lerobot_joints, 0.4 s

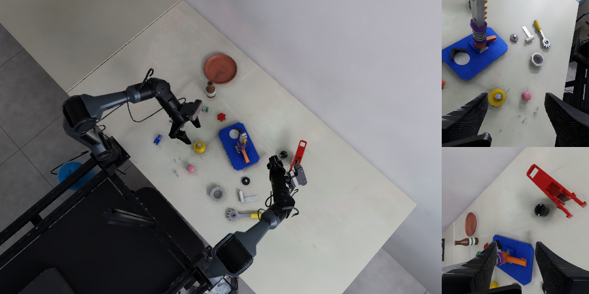R joints -3 104 -61 71 36 -35, 437 -203 142, 55 53 -64, -15 -69 -70, 53. L joints -13 94 -64 -45 64 67, 282 90 192, 1 -65 -76, -87 -38 31, 78. Camera 105 -255 1337, 18 20 -96, 73 -68 0
{"right_j1.pos": -2.6, "right_j2.pos": 104.2, "right_j3.pos": -60.6, "right_j4.pos": 71.4, "right_j5.pos": 36.2, "right_j6.pos": -34.8, "right_grip.pos": 53, "left_j1.pos": -12.9, "left_j2.pos": 93.8, "left_j3.pos": -64.0, "left_j4.pos": -45.0, "left_j5.pos": 64.0, "left_j6.pos": 66.6, "left_grip.pos": 78}

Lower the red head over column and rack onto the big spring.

{"right_j1.pos": -3.4, "right_j2.pos": 106.5, "right_j3.pos": -60.8, "right_j4.pos": 72.1, "right_j5.pos": 29.9, "right_j6.pos": -56.9, "right_grip.pos": 53, "left_j1.pos": -12.9, "left_j2.pos": 93.8, "left_j3.pos": -64.0, "left_j4.pos": -45.0, "left_j5.pos": 64.0, "left_j6.pos": 66.6, "left_grip.pos": 78}
